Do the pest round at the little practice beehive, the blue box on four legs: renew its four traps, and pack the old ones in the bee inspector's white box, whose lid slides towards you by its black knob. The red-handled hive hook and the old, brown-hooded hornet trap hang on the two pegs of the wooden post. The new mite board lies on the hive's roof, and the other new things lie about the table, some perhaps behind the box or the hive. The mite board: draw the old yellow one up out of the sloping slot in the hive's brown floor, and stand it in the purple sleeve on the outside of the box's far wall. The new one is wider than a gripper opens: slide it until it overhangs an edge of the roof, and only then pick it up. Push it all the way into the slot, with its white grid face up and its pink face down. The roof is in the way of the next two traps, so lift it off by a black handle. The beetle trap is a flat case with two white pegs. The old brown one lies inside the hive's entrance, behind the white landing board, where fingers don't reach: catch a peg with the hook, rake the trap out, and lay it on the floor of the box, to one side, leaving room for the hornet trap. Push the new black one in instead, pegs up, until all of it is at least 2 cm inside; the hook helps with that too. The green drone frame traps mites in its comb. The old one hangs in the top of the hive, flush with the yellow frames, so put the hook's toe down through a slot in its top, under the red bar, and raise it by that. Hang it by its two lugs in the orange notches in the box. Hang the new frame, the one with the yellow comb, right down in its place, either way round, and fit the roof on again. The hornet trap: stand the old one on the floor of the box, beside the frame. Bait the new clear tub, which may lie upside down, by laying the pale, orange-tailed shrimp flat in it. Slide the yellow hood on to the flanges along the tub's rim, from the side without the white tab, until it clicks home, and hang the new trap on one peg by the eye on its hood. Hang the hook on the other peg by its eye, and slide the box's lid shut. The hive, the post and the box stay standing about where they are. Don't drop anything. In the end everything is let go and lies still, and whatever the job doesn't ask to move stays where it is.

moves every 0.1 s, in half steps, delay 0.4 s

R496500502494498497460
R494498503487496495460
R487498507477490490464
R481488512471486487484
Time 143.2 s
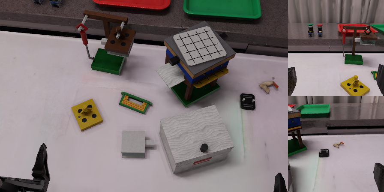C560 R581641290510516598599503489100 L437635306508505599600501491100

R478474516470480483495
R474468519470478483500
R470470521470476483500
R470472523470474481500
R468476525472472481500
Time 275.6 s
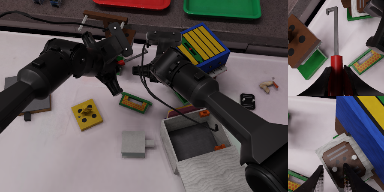C560 R514653365501582558600501498023 L483641360530579553548535420015

hold
R498500500502500500477
R498500500502500500476
R500502500500500500490
R500504496
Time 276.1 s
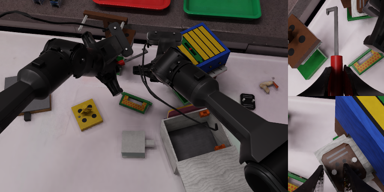C560 R514653365500582558600501498023 L483641360530579553548535420015

R500502496
R500502496
R493498493
R485492488
R482474484
R482456484
R483448488
R487448487
R491462489
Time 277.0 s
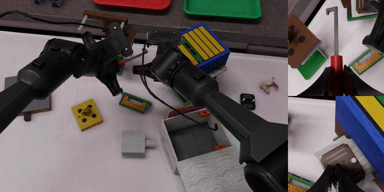C560 R513653365501581558600501497006 L483641360530579553548535420015

R493478491
R495484492
R495486492
R495488494
R495488494
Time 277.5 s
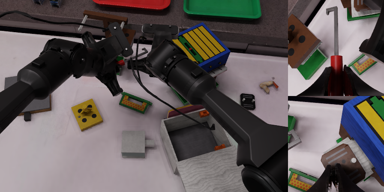C560 R511646364501581558600500497006 L483641360530579553548535420015

R495488494
R498490496
R498492498
R500496500
hold
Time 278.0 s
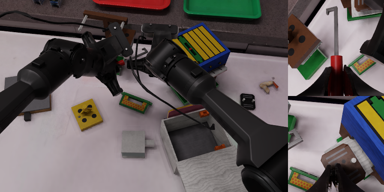C560 R511646363501582558600501497005 L483641360530579553548535420015

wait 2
R507502489
R514502476498500500496
R525508453494500499496
R534514438490498499496
R527516449492500499496
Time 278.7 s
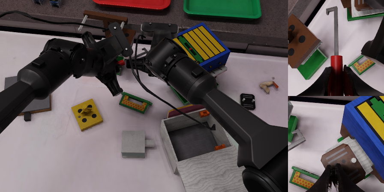C560 R511644363501582558600501497005 L483641360530579553548535420015

R526516445490500501496
R530520437488500499496
R534522424484498500496
R534518420478498498496
R534516418474496499496
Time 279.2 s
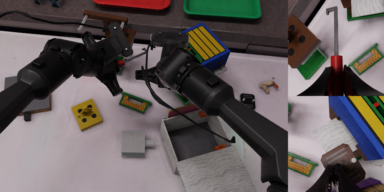C560 R517644352502584554600500498005 L483641360530579553548535420015

R536516416472496497496
R548520419464496498496
R559524426455496497496
R547528449463498496496
R547540465470498497496
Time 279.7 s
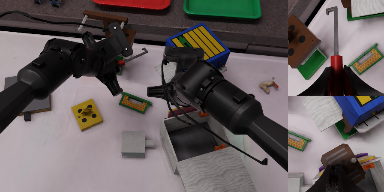C560 R523642337499589545600501500005 L483641360530579553548535420015

R546550477476500497496
R548554481476500497496
R542552482478500498496
R534548482480500498496
R520548484482502500496
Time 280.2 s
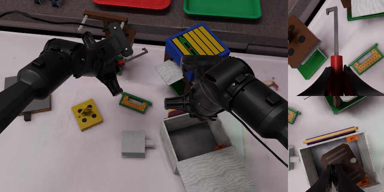C560 R532641328498595530600501503005 L483641360530579553548535420015

R511548489486502499496
R503550492488502499496
R501550492490502501496
R501552494490502501496
R503552494488502499496
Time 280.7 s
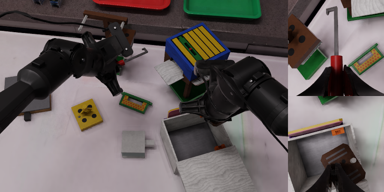C560 R539645327498597524600501504005 L483641360530579553548535420015

R503544494488504499496
R503540492488504499496
R501540492488504499496
R501540490488504499496
R501538492488504499496
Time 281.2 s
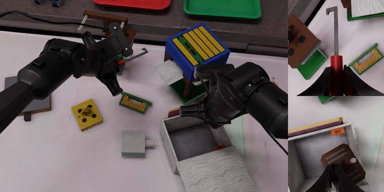C560 R539648327498597525600501504005 L483641360530579553548535420015

R503538490488504499496
R501532492490502499496
R501522494492502499496
R500512498
R500504498
